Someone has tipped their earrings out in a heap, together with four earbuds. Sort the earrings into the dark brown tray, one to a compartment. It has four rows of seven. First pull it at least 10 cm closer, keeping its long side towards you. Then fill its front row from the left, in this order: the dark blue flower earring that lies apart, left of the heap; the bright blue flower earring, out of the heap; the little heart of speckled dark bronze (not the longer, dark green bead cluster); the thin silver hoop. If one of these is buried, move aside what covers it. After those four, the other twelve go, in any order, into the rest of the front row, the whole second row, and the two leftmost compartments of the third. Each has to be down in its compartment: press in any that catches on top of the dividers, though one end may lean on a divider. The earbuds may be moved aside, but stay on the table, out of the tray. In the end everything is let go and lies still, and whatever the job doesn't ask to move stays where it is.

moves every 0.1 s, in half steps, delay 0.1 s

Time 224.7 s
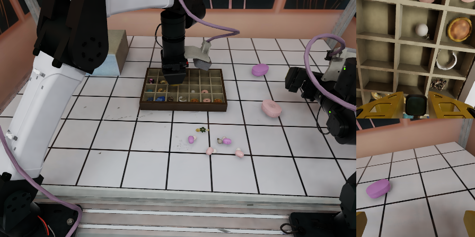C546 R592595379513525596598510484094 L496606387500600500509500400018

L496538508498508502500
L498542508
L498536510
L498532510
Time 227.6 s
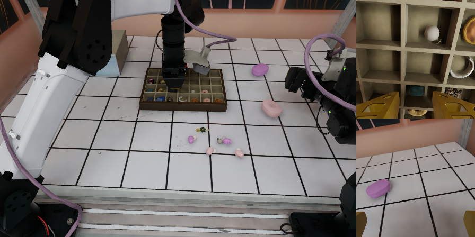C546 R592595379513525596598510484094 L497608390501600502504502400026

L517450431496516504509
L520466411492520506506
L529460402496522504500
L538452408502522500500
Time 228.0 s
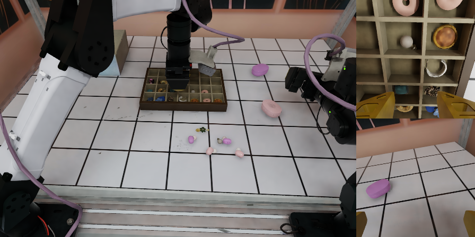C546 R592595379513525596598510484094 L500607383498600498498498400035

L538456408504522498500
L529462437506516496500
L531468442506516494500
L535470440508516494500
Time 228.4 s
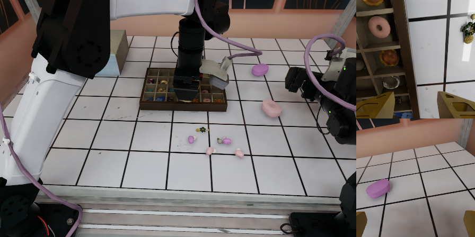C546 R592595379513525596598510484094 L506605368496600497485496401035

L537472430508518494500
L535468440508516492500
L534476450508514492500
L526484465508510492500
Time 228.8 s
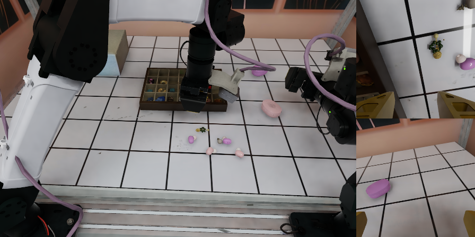C546 R592595379513525596598510484094 L510605359495600497476496403035

L520490467506510492500
L519490469506510492500
L521484471508510490500
L521478475508508490500
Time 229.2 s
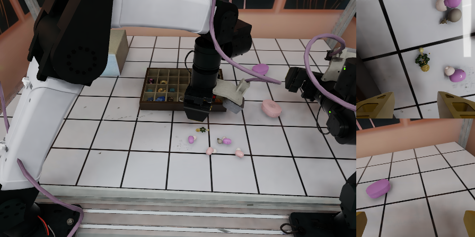C546 R592595379513525596598510484094 L512608355494600496472495404035

L519476481508508490500
L515474487508506490500
L510480490506504492500
L506484492506502492500
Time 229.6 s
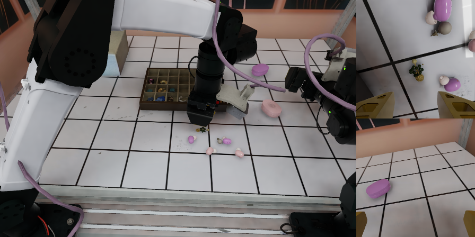C546 R592595379513525596598510484094 L514609352495600497469496405035

L506486494506502492500
L506484494506502492500
L508476494506502492500
L508474496506502492500
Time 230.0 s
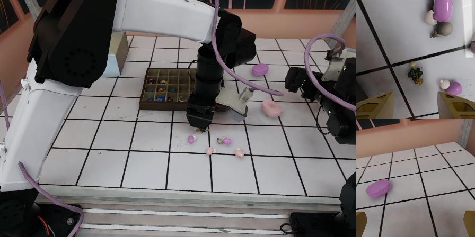C546 R592595379513525596598510484094 L514611352495600497469496405035

L508472494506502492500
L508472494506502494500
L506472494506502494500
L506474494506502494500
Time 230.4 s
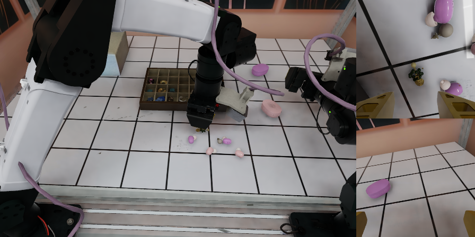C546 R592595379513525596598510484094 L515610352496600498469497405035

L502482496
L500494500
L500504502
L498508502
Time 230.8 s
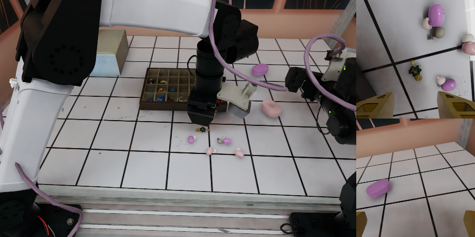C546 R592595379513525596598510484094 L515607351499600500468500405035

L500506500
L500506500
L498506500
L498506500
L498506500
L500506500
L498506500
L496532502496492502495
L494558506496482502495
L494568506496484502495
L496566506498488502500
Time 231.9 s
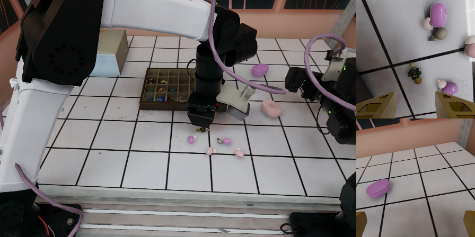C546 R592595379513525596598510484094 L515610351499600500470500404031

L500546508498492500500
L502528508500494498500
L502516508
L498516506
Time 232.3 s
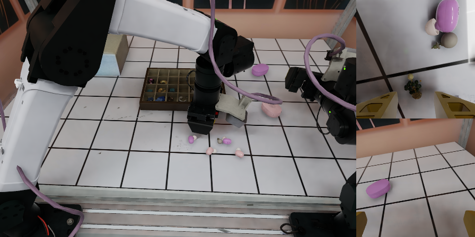C546 R592595379513525596598510484094 L515615351499600500473500404029

L498522504
L496530504
L496534502
L494532502
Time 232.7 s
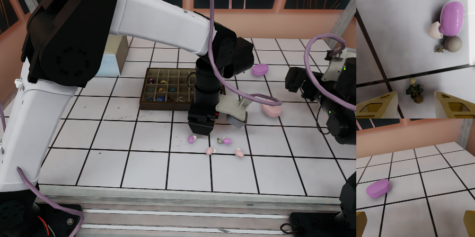C546 R592595379513525596598510484094 L515617351500600500473500404029

L496524504
L496516504
L496514504498496502495
L496514502496496502495
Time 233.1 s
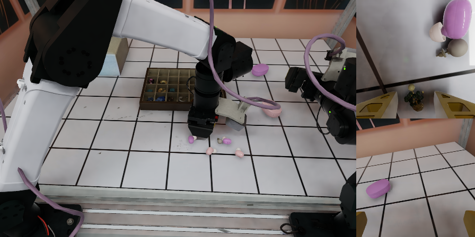C546 R592595379513525596598510484094 L515618351500600500473500404028

L496514502496496502495
L496510502498498502495
L496510502498498502495
L498510504498498502495
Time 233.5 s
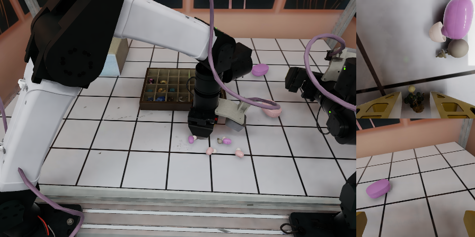C546 R592595379513525596598510484094 L515619351499600499474499403021

L498508506500498502495
L498508506500498502495
L498508506500500502495
L498508504500500500495
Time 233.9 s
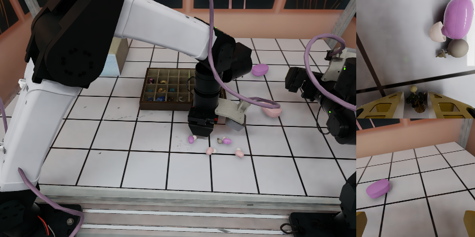C546 R592595379513525596598510484094 L515619351499600499475499403017

L498490500500500500495
L498472500500500502509
L496434498
L498396498
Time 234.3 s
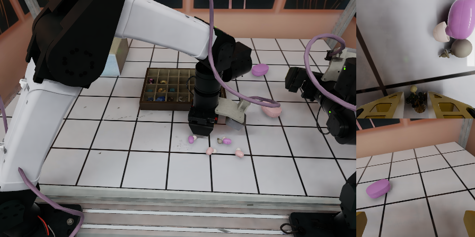C546 R592595379513525596598510484094 L516619352499600499475499403017

L494400492
L491422486
L481448479
L483452481
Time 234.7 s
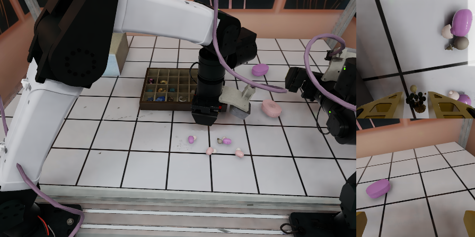C546 R592595379513525596598510484094 L516612353499600499476499403017

L489452485
L491452486
L496452490
L502456494504502494500
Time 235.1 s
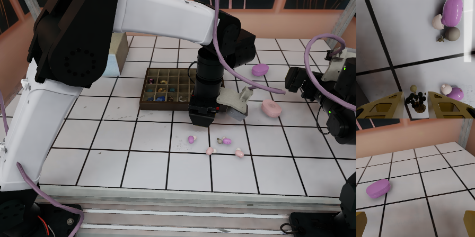C546 R592595379513525596598510484094 L514611352496600498476497403017

L504464498504502494500
L504482498
hold
L500510498
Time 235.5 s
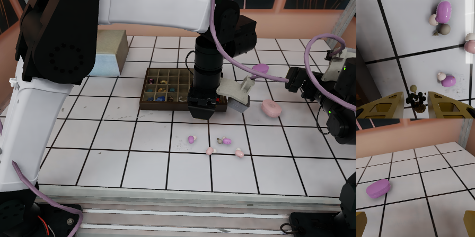C546 R592595379513525596598510484094 L514605352499600500476500403017

L500510498
L500510498
L500510498
L500510498
L500508498
L500508500
L500508498
L500508500
L498498508500486496500
L497486518504472490500
L492484532505460484500
L490482547509452478500
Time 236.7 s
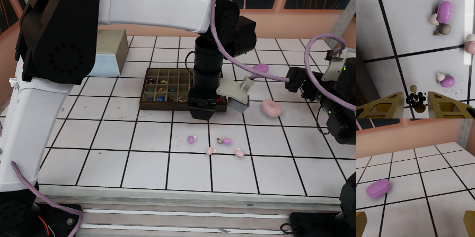C546 R592595379513525596598510484094 L514606352499600499480499402017

L495474562513448471500
L501468568515448469500
L507470568514448467500
L507474566514448467500
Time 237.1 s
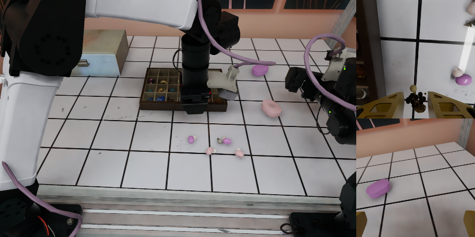C546 R592595379513525596598510484094 L509606359504600503504503400017

L505476566514448467500
L505474570516448467500
L507470572516448465500
L507468572518448465500
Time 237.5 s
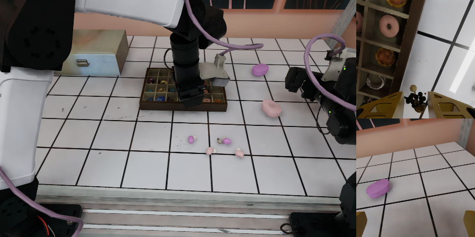C546 R592595379513525596598510484094 L507607366510599509528506404017

L506466574518448465500
L506466574518448465500
L504464578520448467500
L502464578520448467500
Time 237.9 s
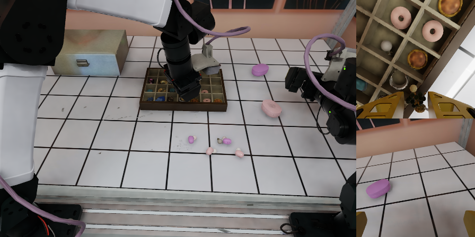C546 R592595379513525596598510484094 L505607374517597516551505414017

L502466578522448467500
L502466574523450469500
L503464566521460473500
L509470556521464475500
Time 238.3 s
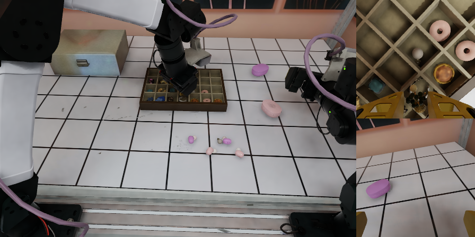C546 R592595379513525596598510484094 L503608381521595523569503428017

L510476548521466477500
L510484540519468479500
L512480539521472479500
L514478537521478481500
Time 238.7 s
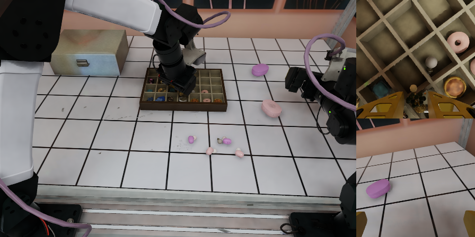C546 R592595379513525596598510484094 L503611383521594528579501438017

L514478535519486483500
L514484533517490487500
L512484533517492489500
L511484529515494489500
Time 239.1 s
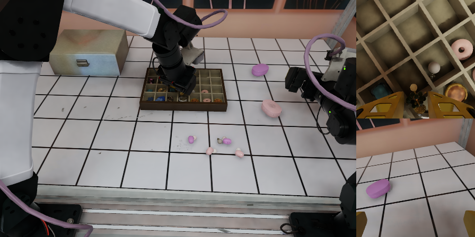C546 R592595379513525596598510484094 L503611384523592531582499442018

L509484528516494491500
L509484528514494491500
L509484526514494491500
L507484526514494493500
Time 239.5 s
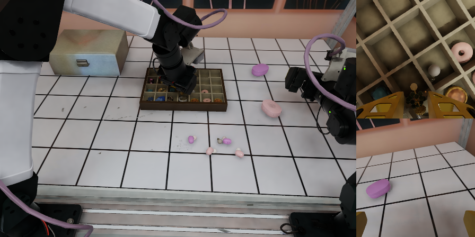C546 R592595379513525596598510484094 L504611385524592533582499443018

L509484524512496493500
L507486518510498496500
L507488512506498496500
L502490506
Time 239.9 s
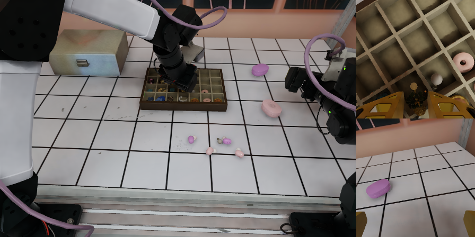C546 R592595379513525596598510484094 L504610387525590537583500444018

L502492502
L500494500
L500494500
L500494500
L500494500
L500494500
L500494500
L500494500
L500496500
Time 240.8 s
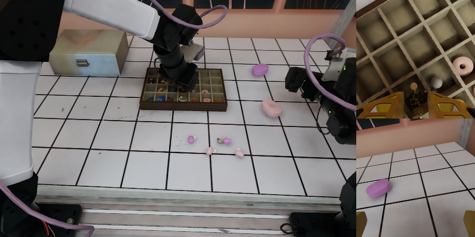C546 R592595379513525596598510484094 L505610388525589538583500445018

hold
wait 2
L496504502
L492508506
L492512504
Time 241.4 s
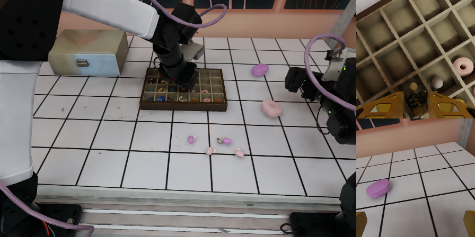C546 R592595379513525596598510484094 L504609388525589538584500445018

L496514502
L502514498500502498514
L504514496500504498508
L504514496
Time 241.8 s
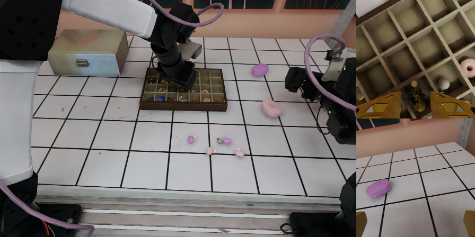C546 R592595379513525596598510484094 L503609389525589539584500446026

L504512496
L504480498
L504450498
L513438477496516506512
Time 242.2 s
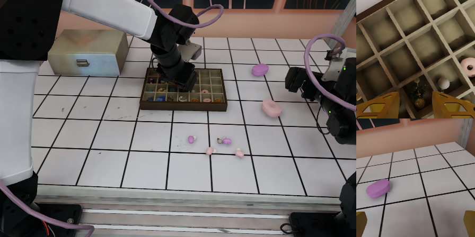C546 R592595379513525596598510484094 L503610389525589538584499446026

L524434457493530512512
L533456430489542521507
L536484406483548525500
L537504390479550529500
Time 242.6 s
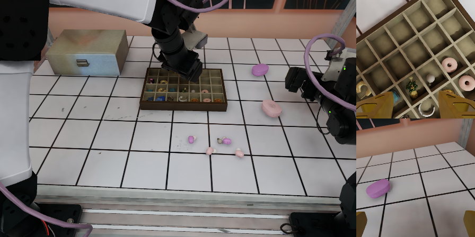C546 R592595379513525596598510484094 L506600386527589536578502437037

L533508390479550529500
L531504398481550529500
L529508400481550529500
L529512400479550531500
